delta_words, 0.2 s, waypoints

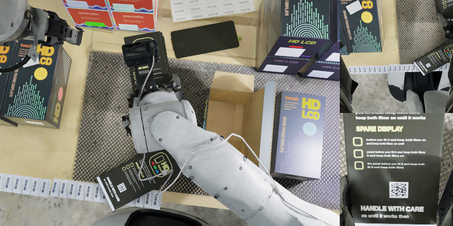R -36 832 239, -10 85 52, 98 0 19, 94. L -199 577 258, 3 97 26, 99 0 -13, 100. Camera 894, 0 98 22, 100 0 0

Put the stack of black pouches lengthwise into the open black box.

R right 1 up 26 near 2 cw 1 tipleft 1 close 41 L right 18 down 4 tipnear 1 tipright 6 close 1
